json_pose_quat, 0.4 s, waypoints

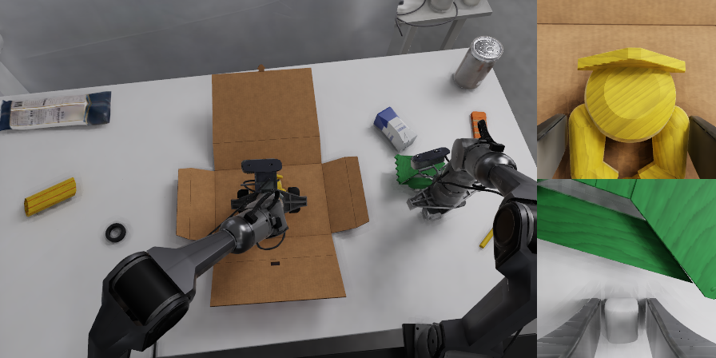R 283 -384 13, -8 -1 -100, 13 -99 0, 30. L 359 -19 26, 53 -6 -85, -10 -100 1, 79. Camera -2 3 875, 43 -3 -90, -12 -99 -3
{"right": {"position": [0.283, -0.384, 0.013], "rotation": [0.002, 0.997, 0.067, -0.041], "gripper": 0.030}, "left": {"position": [0.359, -0.019, 0.026], "rotation": [0.017, 0.960, -0.045, 0.278], "gripper": 0.079}}

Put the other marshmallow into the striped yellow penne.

{"right": {"position": [0.283, -0.384, 0.012], "rotation": [0.003, 0.997, 0.067, -0.041], "gripper": 0.021}, "left": {"rotation": [0.017, 0.960, -0.044, 0.278], "gripper": 0.037}}
